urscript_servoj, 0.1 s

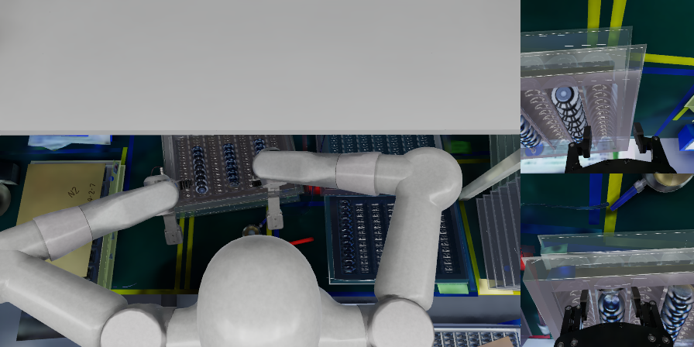R joints 93 16 -115 -93 -17 -17 60, 404 -12 90, 16 3 -99, -15 99 0, 52. L joints -103 63 126 -121 40 -10 -57, 395 255 125, 40 5 -91, -13 99 0, 52. Camera 36 4 1222, 33 0 -94, -1 -100 -1
servoj([1.6257, 0.2844, -2.0108, -1.6171, -0.2950, -0.2939, 1.0520]) # right
rq_move(69) # right
servoj([-1.7951, 1.0926, 2.2074, -2.1120, 0.7001, -0.1797, -0.9927]) # left
rq_move(68) # left

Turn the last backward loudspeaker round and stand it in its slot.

servoj([1.6195, 0.2671, -2.0005, -1.5560, -0.2521, -0.3576, 1.0558]) # right
rq_move(67) # right
rq_move(67) # left
